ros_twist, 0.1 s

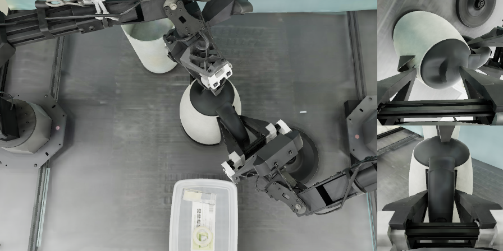R -15 -64 178, 76 60 -26, 62 -79 1, 30. L 67 -6 224, -27 -27 -92, -70 -61 39, 64. Camera -167 -3 804, 23 5 -97, 2 -100 -5

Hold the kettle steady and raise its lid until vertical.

right_twist: {linear: {x: 0.000, y: 0.000, z: 0.000}, angular: {x: 0.00, y: 0.00, z: 0.00}}
right_gripper: {position: 0.000}
left_twist: {linear: {x: -0.008, y: -0.010, z: 0.006}, angular: {x: 0.15, y: -0.16, z: 0.02}}
left_gripper: {position: 0.064}
